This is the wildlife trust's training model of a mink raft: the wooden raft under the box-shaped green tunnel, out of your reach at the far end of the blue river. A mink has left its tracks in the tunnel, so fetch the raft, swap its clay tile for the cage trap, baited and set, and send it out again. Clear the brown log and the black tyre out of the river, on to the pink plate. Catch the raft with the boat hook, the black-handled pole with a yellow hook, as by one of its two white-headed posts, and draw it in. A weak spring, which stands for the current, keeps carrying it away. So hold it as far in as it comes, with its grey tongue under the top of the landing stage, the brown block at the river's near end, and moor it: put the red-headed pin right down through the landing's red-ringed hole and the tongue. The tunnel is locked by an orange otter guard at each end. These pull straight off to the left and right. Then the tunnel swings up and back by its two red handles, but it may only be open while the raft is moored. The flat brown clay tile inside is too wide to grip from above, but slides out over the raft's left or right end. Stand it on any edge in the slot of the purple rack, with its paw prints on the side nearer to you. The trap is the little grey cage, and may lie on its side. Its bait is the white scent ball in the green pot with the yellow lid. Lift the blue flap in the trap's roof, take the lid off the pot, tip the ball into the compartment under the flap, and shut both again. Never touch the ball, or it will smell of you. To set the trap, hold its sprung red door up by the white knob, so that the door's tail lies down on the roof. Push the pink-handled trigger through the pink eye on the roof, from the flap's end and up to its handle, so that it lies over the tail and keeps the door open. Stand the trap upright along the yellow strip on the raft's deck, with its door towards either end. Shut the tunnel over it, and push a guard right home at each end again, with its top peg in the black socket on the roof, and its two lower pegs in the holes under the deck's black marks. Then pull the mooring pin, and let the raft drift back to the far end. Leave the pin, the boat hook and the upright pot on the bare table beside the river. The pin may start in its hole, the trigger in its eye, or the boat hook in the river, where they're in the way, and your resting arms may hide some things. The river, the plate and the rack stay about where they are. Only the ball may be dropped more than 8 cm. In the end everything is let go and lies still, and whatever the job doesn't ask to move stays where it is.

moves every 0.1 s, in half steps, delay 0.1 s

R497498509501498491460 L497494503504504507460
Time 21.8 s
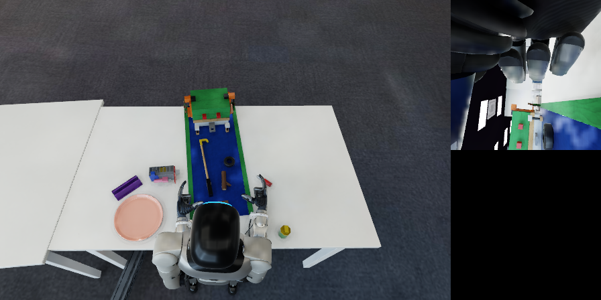C559 R531759364423489562438498422086e531749284 L474761357567456560437509577086e461749279

R495494516505496484460 L494486506507508515460
R488488535510494465470 L487472511513516529473
R482486548513490450490 L478460517519520540493
R478482562519488433500 L476452522526528555500
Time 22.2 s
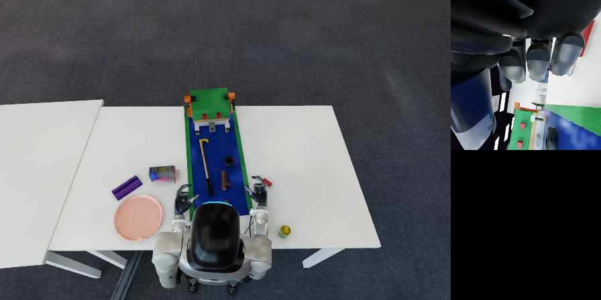C559 R530756370420498559441513420036e534748290 L472756358577462551443495582039e456748282

R475482567522486424500 L474448525530532562500
R476486558528482422500 L483454524531532566500
R480490544530480421500 L490462522534532567500
R488496523535476426500 L502480520534532567500
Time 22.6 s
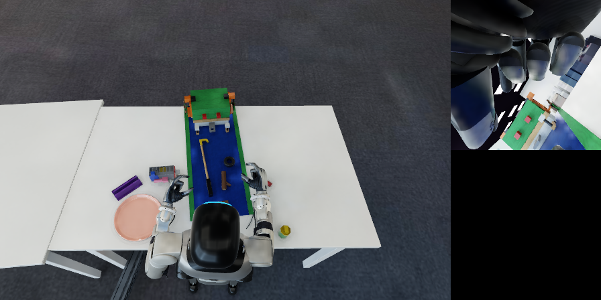C559 R525751381419527553464549421036e541745302 L469748363596488527471461588039e445746290

R492498507538474429500 L509492520534532567500
R495502491542470434500 L515500520532532568500
R496502482543468436500 L517504520532532569500
R500502479545466436500 L519504519532534569500
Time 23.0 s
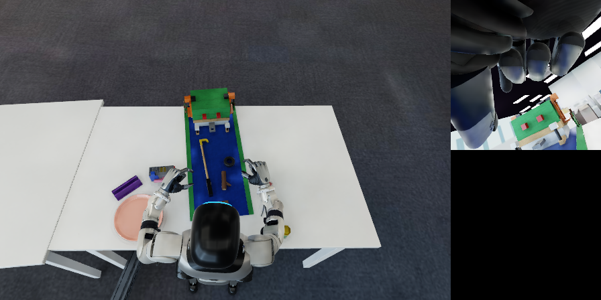C559 R524750381427546550503576435036e548738311 L473746367597525506510439579039e438742301

R502502479545466436500 L519504519532534569500
R504502480545468436500 L519502521532532568500
R505500482547468435500 L517502522534530567500
R505494484548468434500 L520504525534530567500
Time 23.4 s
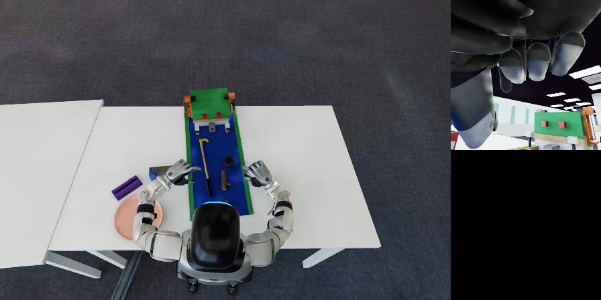C559 R524752376437560549547580462036e554731315 L478746370578562495553438559039e436736313

R503490484551468436500 L521508527534530567500
R507488481549466436500 L534522527534530567500
R510486478549464436500 L543534528534530567500
R525490461545460436500 L562552531534530567500
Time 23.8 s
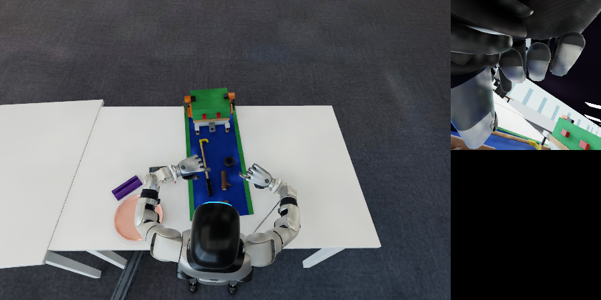C559 R525752371452569554580560495036e559726314 L486750373546589496585458532039e440730323

R537492444538456435500 L573566533536530566500
R556500419528452437500 L582580535536530566500
R568504403521448439500e554424451 L583586537538528568500
R574506397514450443500e546418448 L548554531527516544500
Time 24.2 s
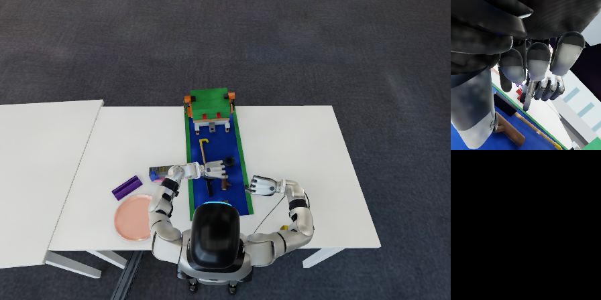C559 R535754356465577554593523528036e567718307 L503764375509599508600491504039e450728331

R570508396508452447500 L508522525515502522500
R539502437507470468500 L490496522508496506500
R517496480508486485500 L497486518506496498500
R504492507508496498500 L499484517506496498500
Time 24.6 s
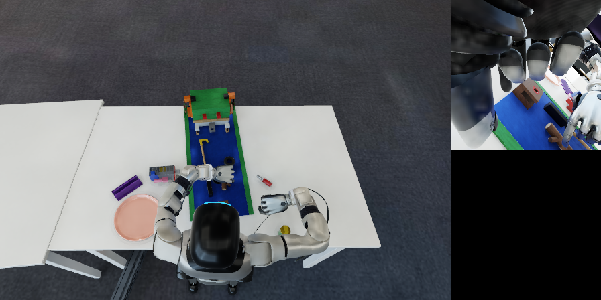C559 R543756342471583548588502548036e572708300 L504769376498599512600502501039e457727334

R508490512508500498500 L501480516505498496500
R508490512506502498500 L500484515
R511490513508504498500 L501490508
R508490512506502498500 L499496504
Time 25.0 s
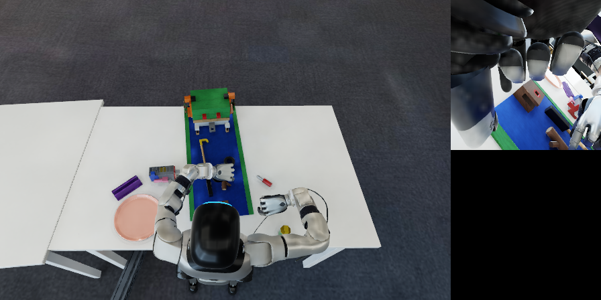C559 R543756342471582549587502549036e572708300 L504767378499599514600500502039e457727334

R505492509
R504496505
hold
hold
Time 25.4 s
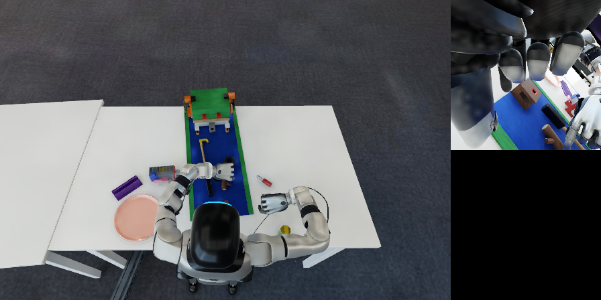C559 R543755343472582550588501548036e572708301 L504767378499599515600500502039e457727334

hold
hold
L500506500
L500512500
L501524502500496500500
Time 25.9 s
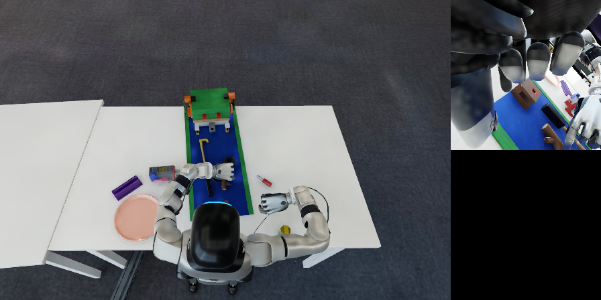C559 R543755343472582550588501548036e572708301 L504767379500599515600500502039e457727334

L502534499
L502538499
L499538498
L499526496
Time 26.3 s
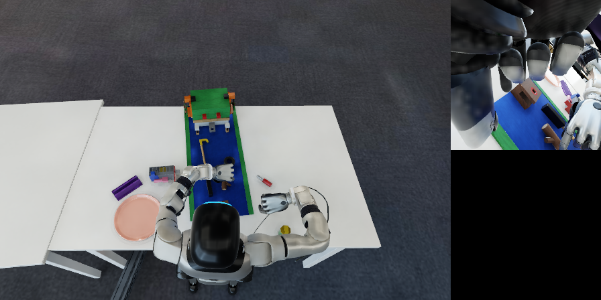C559 R543755343472582550588501548036e572708301 L504772379500599515600499504039e459727334

L501514496
L503508495
L502508493
L502506493e494496502
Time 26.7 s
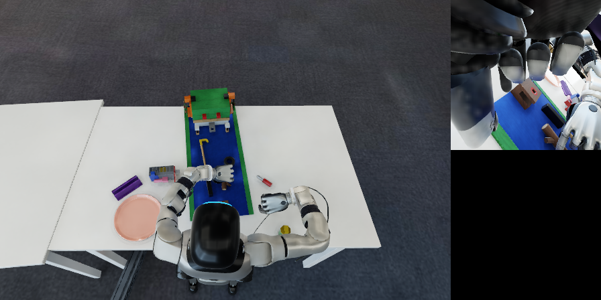C559 R543755343472582550588501548036e572708301 L504774379499599515600500504039e459728334

L502504493e494496502
L503502495
L504498499
hold
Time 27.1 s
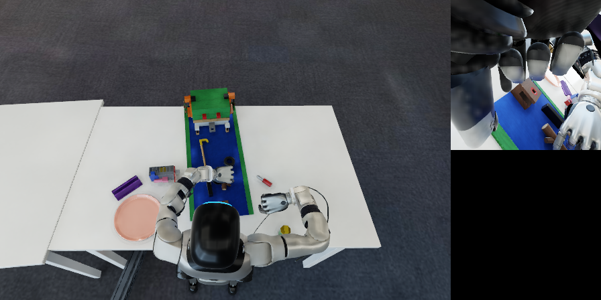C559 R543755343472582550588501548036e572708301 L504774379499599515600501503039e459727334

L500500500500500500463
L500500500501500502463
L499500503501500502485
L498500501500500500485
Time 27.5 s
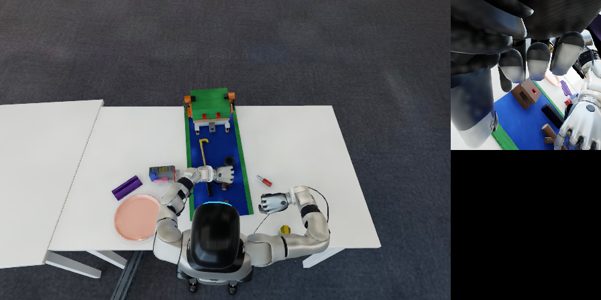C559 R543755343472582550588501548036e572708301 L504774379499599515600501503018e459727334

L498500501500500500485
hold
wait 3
L497492499500498500490
L493484498
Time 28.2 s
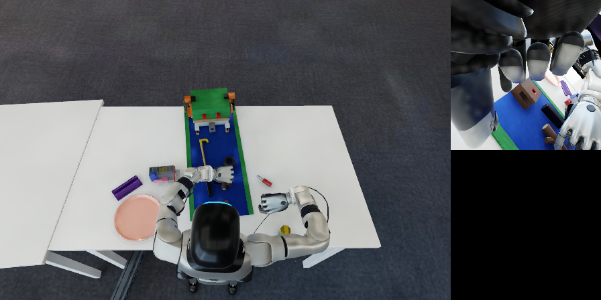C559 R543755343472582550588501548036e572708301 L504774379498599516600501504018e458727334

L486466496499496496490
L482452495498496494490
L455438489494488489490
L430430484493482485490
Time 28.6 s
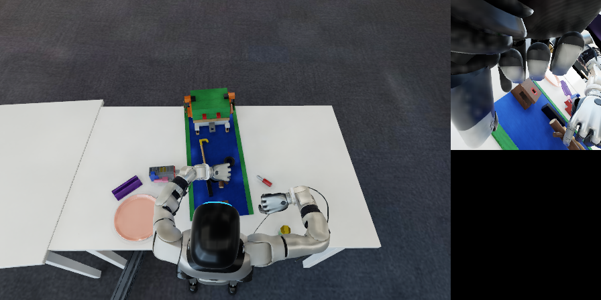C559 R543755343472582550588501548036e572708301 L498767379499599515600500509018e450727331

L402430474495478483490
L394430469496478482490
L382444458500480485490
L384456451501484489490
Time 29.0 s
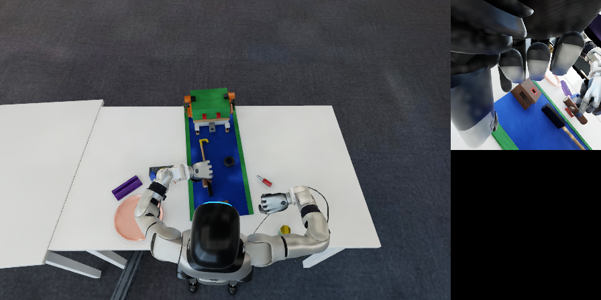C559 R543755343472582550588501548036e572708301 L477758373504599510597494525018e434725322

L382470445505486494490
L385478442506488498490
L389482447508490499490
L393482452511490501490
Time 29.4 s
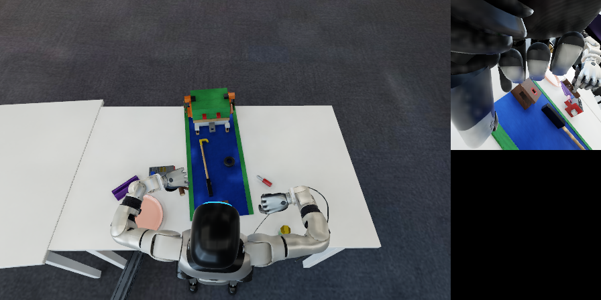C559 R543755343472582550588501548036e572708301 L455756361504599510594493533018e422719306

L394488456509490503490
L395492460510490505490
L396512455509498508490
L393534446506502513490
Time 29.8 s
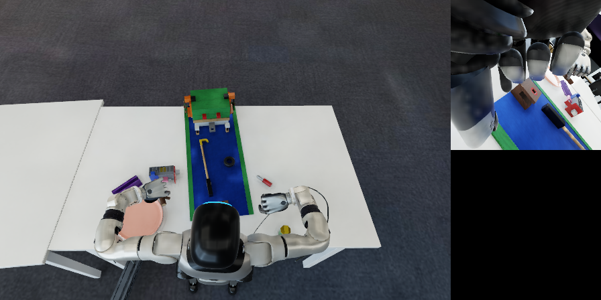C559 R543755343472582550588501548036e572708301 L438757351504599512592492537018e418713295

L407564444504510518490
L421584443502514520490
L450580461500510515490
L469568474495504512490e504520507
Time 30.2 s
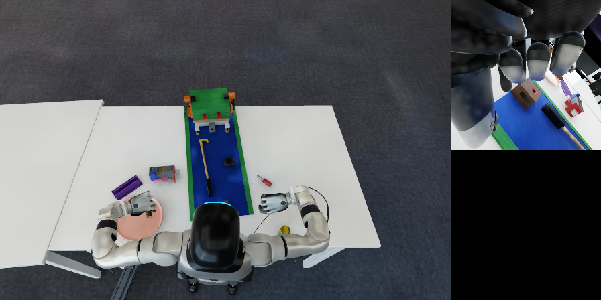C559 R543755343472582550588501548036e572708301 L426769343497599516595498531018e418714291

L481538487496500508490e501504510
L483522485494498506490
L486508488
L487504492
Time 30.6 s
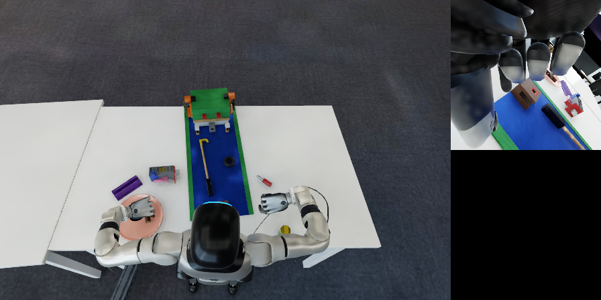C559 R543755343472582550588501548036e572708301 L425774342496599515596500529018e418716292

L487502492
L487502492
L490502495
L493500498
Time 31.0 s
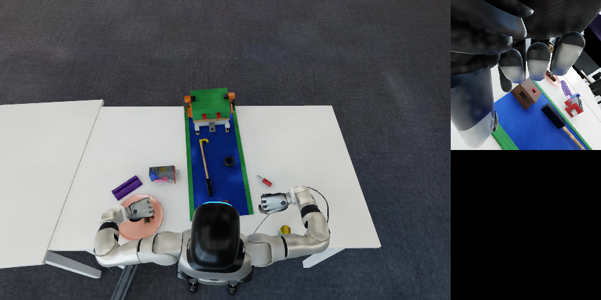C559 R543755343472582550588501548036e572708301 L424774341495599514595501530018e418715292

L496500499
hold
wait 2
L500500500500500500523
L500500500500500500523
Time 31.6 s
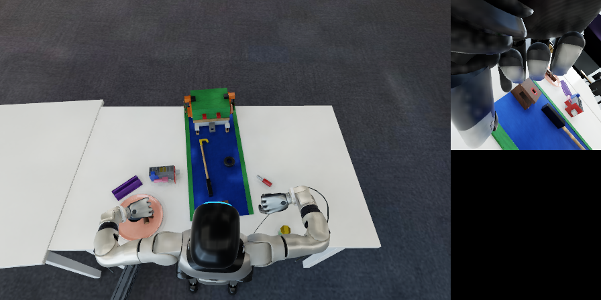C559 R543755343472582550588501548036e572708301 L424774341494599514595501531019e418715291

L500500500500500500515
hold
hold
hold
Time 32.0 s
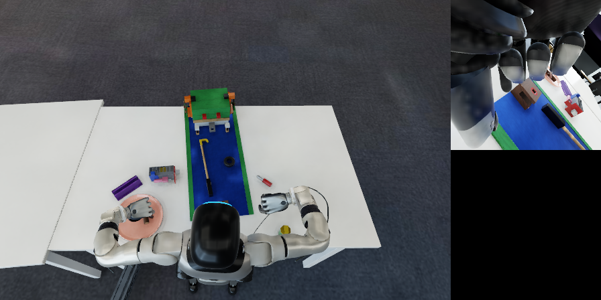C559 R543755343472582550588501548036e572708301 L423774341494599514595501531033e418715291

hold
L503492501
L506484505
L512464511
L517450515501498496500
L541442544499492492500
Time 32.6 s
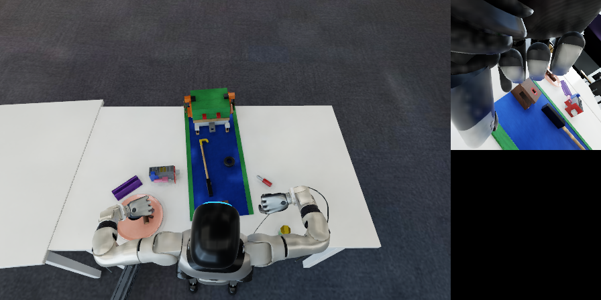C559 R543755343472582550588501548036e572708301 L424769342493599513595503531033e418713293

L565440572501486489500
L579444584498484488500
L581454577494484487500
L586464573491482486500
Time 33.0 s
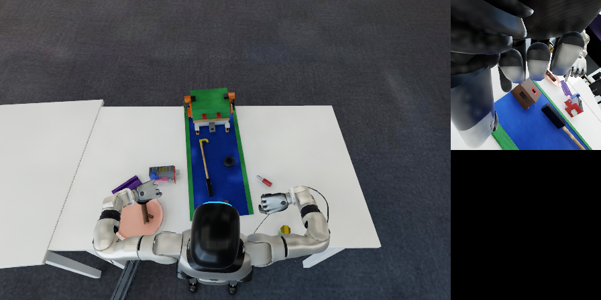C559 R543755343472582550588501548035e572708301 L435757358497599515592497539033e418713299

L589472570491480484500
L598480572490476482500
L608484575490474482500
L614490575492470482500
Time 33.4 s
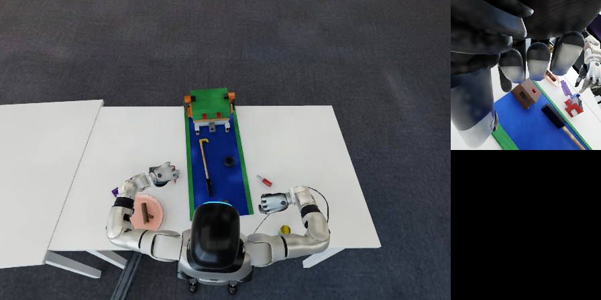C559 R543755343472582550588501548035e572708301 L453753372504599511585491551033e425721311

L614494575492468482500
L616498575492466482500
L616500575495466483500
L615514566496466487500
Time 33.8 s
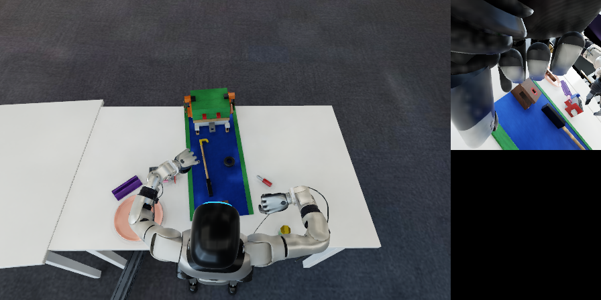C559 R543755343472582550588501548035e572708301 L475753385515599507572484567033e438728323

L615524560496466489500
L611538545497468490500
L607546533499472492500
L593548521502476493500
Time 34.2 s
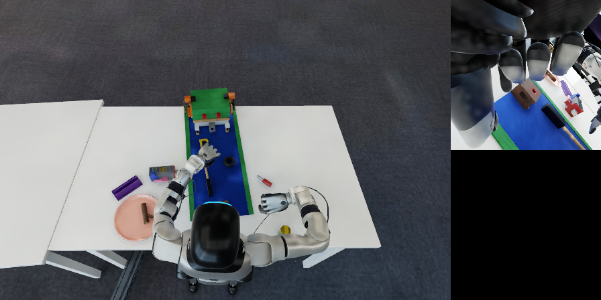C559 R543755343472582550588501548035e572708301 L495761393523597506556482581033e456732330

L586544515503480495500
L552522511504490499500
L526502509507498502500
L514488506508504504500
